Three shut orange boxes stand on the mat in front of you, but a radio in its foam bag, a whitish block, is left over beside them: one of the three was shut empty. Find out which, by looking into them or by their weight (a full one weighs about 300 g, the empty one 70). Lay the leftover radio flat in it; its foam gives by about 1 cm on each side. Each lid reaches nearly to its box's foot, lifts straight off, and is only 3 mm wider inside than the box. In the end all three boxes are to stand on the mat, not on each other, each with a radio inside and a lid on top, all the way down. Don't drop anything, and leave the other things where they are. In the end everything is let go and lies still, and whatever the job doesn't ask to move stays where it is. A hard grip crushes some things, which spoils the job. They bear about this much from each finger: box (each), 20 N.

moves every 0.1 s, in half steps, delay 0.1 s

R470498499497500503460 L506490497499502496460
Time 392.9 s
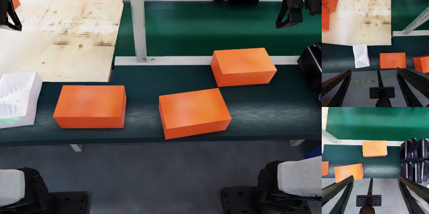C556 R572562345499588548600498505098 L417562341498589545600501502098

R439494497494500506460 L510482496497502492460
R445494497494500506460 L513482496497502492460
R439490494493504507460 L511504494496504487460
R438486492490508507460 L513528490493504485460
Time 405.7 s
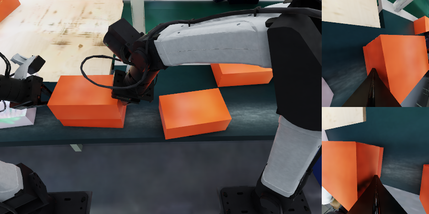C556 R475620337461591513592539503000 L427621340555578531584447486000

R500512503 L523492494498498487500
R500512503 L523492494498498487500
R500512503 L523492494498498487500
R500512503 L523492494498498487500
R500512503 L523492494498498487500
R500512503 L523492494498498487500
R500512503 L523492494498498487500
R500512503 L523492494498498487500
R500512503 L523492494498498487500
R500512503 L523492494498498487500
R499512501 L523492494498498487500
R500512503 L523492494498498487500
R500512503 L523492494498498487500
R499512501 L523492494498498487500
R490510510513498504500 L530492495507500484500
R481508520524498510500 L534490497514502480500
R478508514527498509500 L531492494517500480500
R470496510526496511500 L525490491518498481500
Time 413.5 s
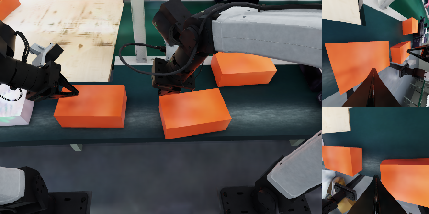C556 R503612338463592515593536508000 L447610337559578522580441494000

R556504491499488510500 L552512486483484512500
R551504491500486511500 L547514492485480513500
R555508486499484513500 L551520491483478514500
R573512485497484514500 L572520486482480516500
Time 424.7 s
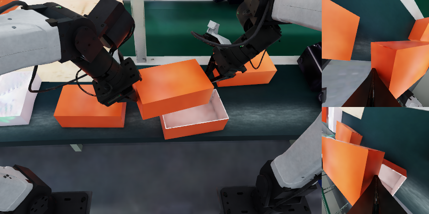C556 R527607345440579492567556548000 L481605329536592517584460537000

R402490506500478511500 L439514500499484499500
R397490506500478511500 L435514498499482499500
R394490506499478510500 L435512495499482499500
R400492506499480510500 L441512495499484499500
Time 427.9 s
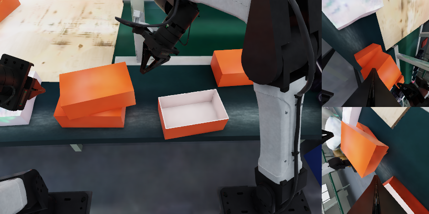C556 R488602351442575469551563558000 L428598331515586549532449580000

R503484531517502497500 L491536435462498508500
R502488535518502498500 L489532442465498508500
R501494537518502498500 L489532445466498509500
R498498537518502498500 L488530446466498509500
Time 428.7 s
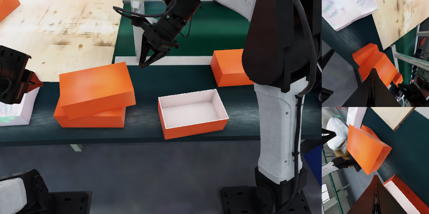C556 R488598351441575469551563558000 L428595332516586549534449579000

R501510537517502497500 L488546438463496509500
R501510537517502497500 L485546438465496508500
R502512535517502497500 L488542441466496506500
R503514528513502496500 L492536448472498503500
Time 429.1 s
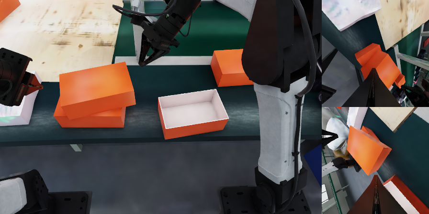C556 R488598352441576472551562560000 L427597330513589545535454582000

R505512521510502496500 L496530455476498502500
R504508513506502497500 L499524463482498499500
R503502506 L502518475487500499500
L504510484493500499500
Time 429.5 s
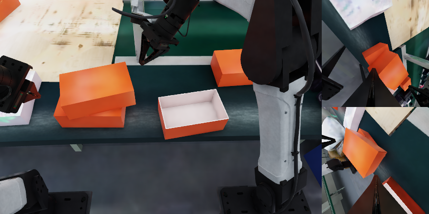C556 R488599355443578475552558563000 L427600325511592538535461585000

L503504494
hold
R501500496
L501498501
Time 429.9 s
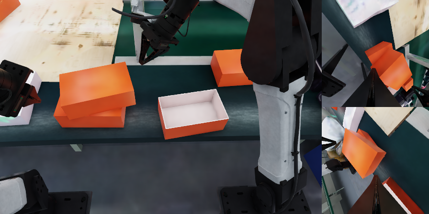C556 R488599355443578476552558563000 L427601324511593535535464586000

R501500496 L501498501
R501500496 L500496503
R501500496 L501496504
L501496504
L501496504
R499496499 L500496503
R499496499 L500496503
R524492501500502500500 L487494510501510504540
R550488501500506500500 L473492519500518508540
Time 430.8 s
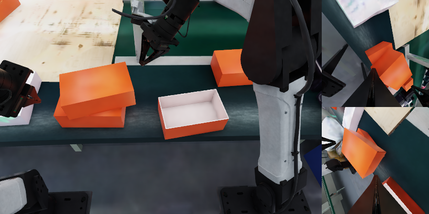C556 R488600355443578475553558562000 L427601324511593535536463586014

R575484503501510501500 L458488529500528514540
R591472504503512503500 L451482536503536517540
R574468502507508504500 L459482530504536515540
R571470499507506504500 L461484529503538517532
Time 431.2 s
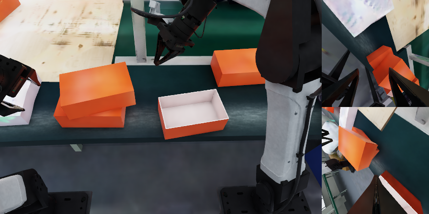C556 R501599356442578479558558557000 L419600328509594533547467582082

R573478493503506503500 L461484532503542517516
R565482493 L464486529502536516506
R573484496503506503500 L459488527502538516500
R578484495503506503500 L457490528500540517500
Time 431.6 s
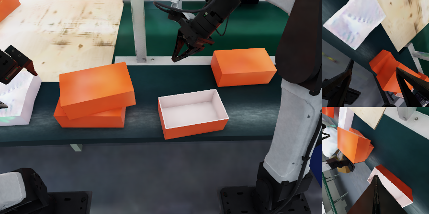C556 R511598357441578482561558554000 L414599332508594532561470573097

R568484490503504503500 L459490527500534514500
R571482493503506503500 L459492527499536516500
R573486490503506503500 L457496528500538517500
R566488489 L459496525500534517500
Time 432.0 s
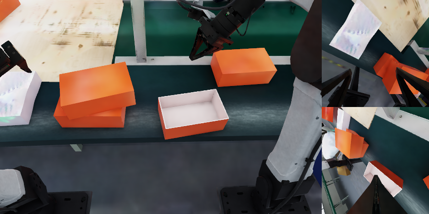C556 R523597357439578486564558551000 L408598336507595531574475562097

R573490490501506501500 L455502526500536517500
R573492490501506501500 L452506529500538520500
R565492488 L454506530502534518500
R572494489503504500500 L452512532502536518500
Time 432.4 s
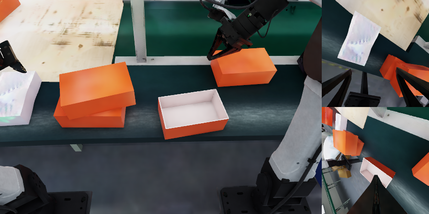C556 R537597358438578491567559546000 L401600340505596529586482547097

R575496489503504500500 L451514533503538520500
R568496488 L452510532502534518500
R568498488501504499500 L454512530502532518500
R559500485499502499500 L458512529503530517500
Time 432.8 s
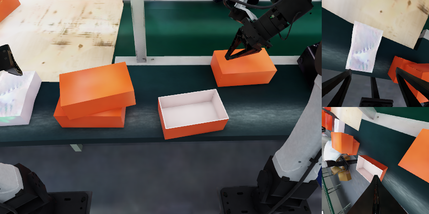C556 R548597358437577496569558543000 L395603343503596528594488533097

R554502488499502499500 L459512527503528517500
R549504487 L465512525503526514500
R541504489496500499500 L469508523504522513500
R531506491 L471506522503518511500
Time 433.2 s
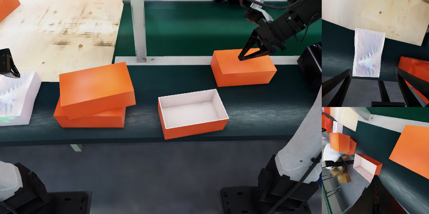C556 R556597358437578499570558541000 L392605346501596528598493520097

R527506493494500500500 L473504519503514508500
R524506495 L476504519502512507500
R524502495 L479504516502510507500
R523504497 L479502516502508507500
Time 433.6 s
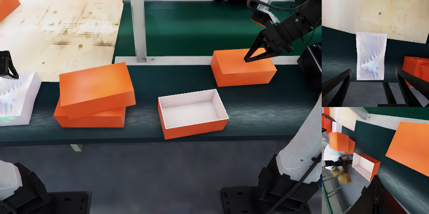C556 R559598357437577499571558540000 L390606347500596528599496514097

R524502498496500499500 L479504516502508507500
R520502497 L480502514503506506500
R513502496 L483502512501504504500
R507500496 L485500510
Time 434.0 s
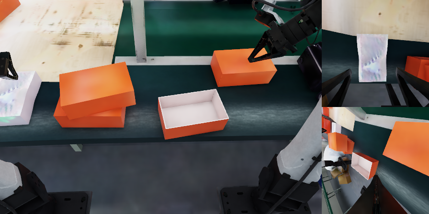C556 R562598357437578500571558539000 L388607348499596529599498511097

R506500497 L489500509
R506500497 L489500509
R506500497 L489498509
R504502496 L490498507
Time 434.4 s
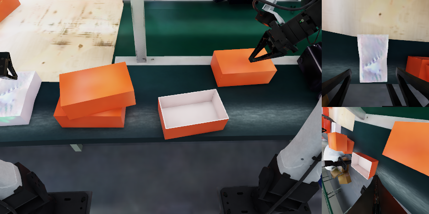C556 R562598358437578499571558539000 L388607348498596529599499510097

R503502494 L493498504
R503500497
hold
hold
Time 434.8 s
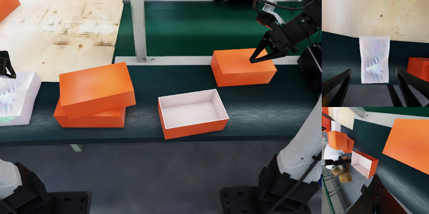C556 R562599357437578498571559539000 L387607349498596529599499510097

hold
hold
L500514500
L501528501
L504548501
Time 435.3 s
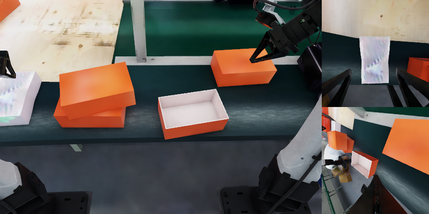C556 R563599357437578498571559539000 L387607349497595530599500510097

L507566496
L508556494
L508548497
L506538500
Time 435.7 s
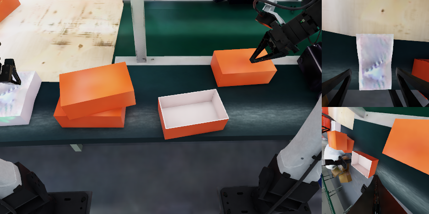C556 R563599357437578498571559539000 L386614350498596529599499510097

L507542498
L508540497
L510538496
L510532496
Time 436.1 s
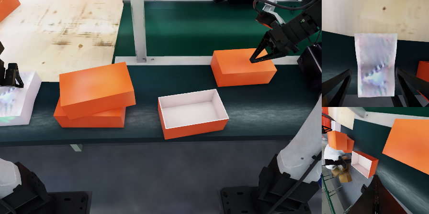C556 R563599357437578498571559539000 L386619350497595530599500510097

L510532493
L510532493
L511532491
L511526491
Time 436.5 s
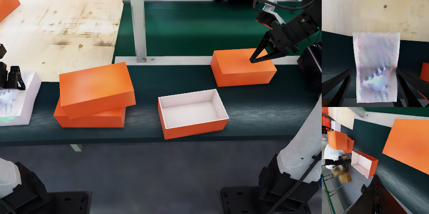C556 R563599357437578498571559539000 L386621350497595531599500510097

L511520491
L511516491
L513516490
L511514491
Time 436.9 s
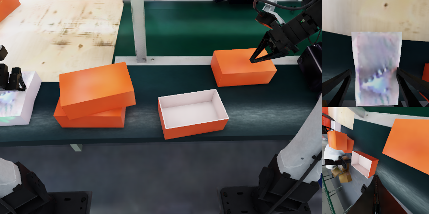C556 R563599357437578498571559539000 L386622350497595530599500510097

L508508494
L504504499
hold
hold
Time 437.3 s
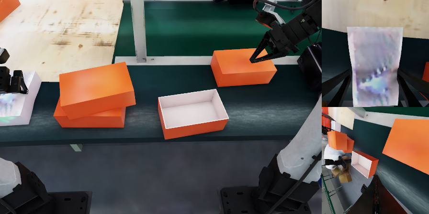C556 R563599357437578498571559539000 L387624349497596529599499510097

hold
L503500500500500500472
L501500499500500500472
L500500500500500500485
L497500497500498500492
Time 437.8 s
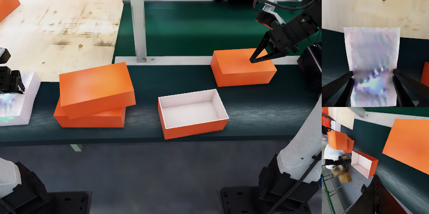C556 R563599357437578498571559539000 L387624349498596529599499510079

L497500497500498500492
L497500497500498500492
L499470499
L499438499
L499396499
L496358504504502501490
L496330510510514504490
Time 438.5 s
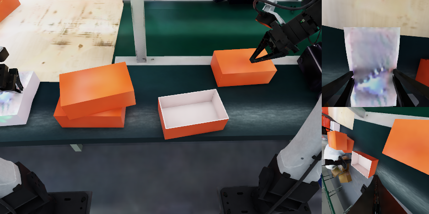C556 R563599357437578498571559539000 L387617349500597525599498511079

L500322506510524504490
L511328494506534500490
L522338486503540497490
L553382479500540494490
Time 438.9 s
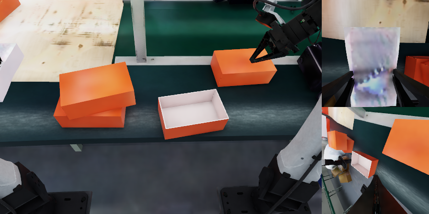C556 R563599357437578498571559539000 L385594352497595530600502503079

L583428475497538492490
L596464473493534490490
L607466479498534493490
L606462480507532496490
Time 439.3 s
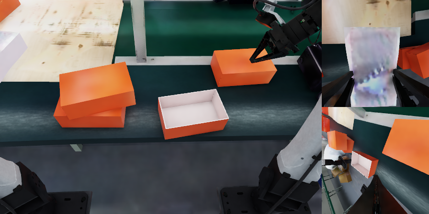C556 R563599357437578498571559539000 L395585350505597524599499485079

L603464480511530497490
L602466481511528497490
L600470486511528497490
L597472489511526497490
